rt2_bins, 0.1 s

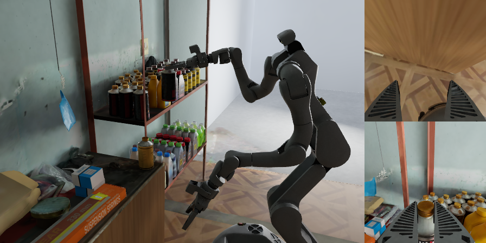R 628 -352 320, 97 6 -22, 6 -100 0, 40. L 447 216 -323, 51 -2 -86, -1 -100 2, 119. Base. Camera 282 1613 706, 12 -93 -34, -99 -13 0

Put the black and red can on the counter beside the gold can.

0 133 136 126 128 127 131 255 128 128 128 128 128 128 3 128 128 128
